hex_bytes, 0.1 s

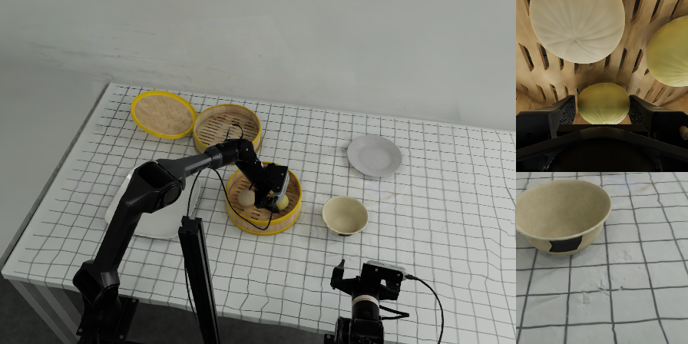R 257 1017 542, 19 43 88, 98 0 -21, 100. L 60 1088 795, 49 87 -10, 28 -5 96, 59. Camera 1137, 0 77 64, 100 0 0

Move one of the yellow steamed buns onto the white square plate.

8008008008008008000007FB8078017F97FB80A7C0
